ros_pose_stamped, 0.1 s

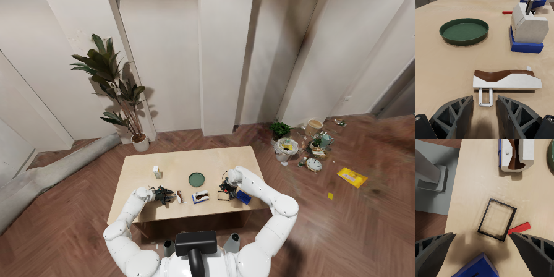R 447 -208 125, -1 18 -98, 97 24 4, 71. L 509 199 26, 25 -75 -61, -95 -31 0, 30. Camera -78 -30 1257, 68 -5 -73, -7 -100 0
right_pose: {position: {x: 0.4467, y: -0.2078, z: 0.1252}, orientation: {x: -0.614, y: -0.784, z: -0.068, w: 0.058}}
right_gripper: {position: 0.0705}
left_pose: {position: {x: 0.5090, y: 0.1993, z: 0.0259}, orientation: {x: 0.726, y: -0.526, z: 0.360, w: 0.258}}
left_gripper: {position: 0.0301}

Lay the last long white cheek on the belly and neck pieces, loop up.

right_pose: {position: {x: 0.4468, y: -0.2078, z: 0.1255}, orientation: {x: -0.615, y: -0.783, z: -0.068, w: 0.057}}
right_gripper: {position: 0.0704}
left_pose: {position: {x: 0.5107, y: 0.1929, z: 0.0185}, orientation: {x: 0.726, y: -0.527, z: 0.359, w: 0.258}}
